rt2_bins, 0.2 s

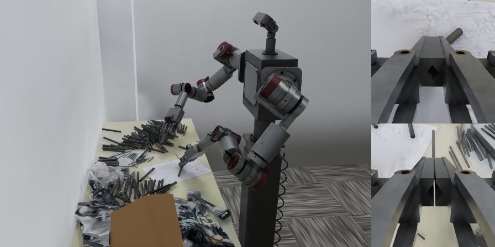R 439 -129 85, 43 65 -63, 71 -67 -21, 1. L 356 29 28, 37 -61 -70, -86 -51 -1, 0. Camera 516 1714 856, -10 -93 -34, -99 11 0

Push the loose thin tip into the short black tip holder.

0 97 138 110 111 118 162 255 128 128 128 128 128 128 255
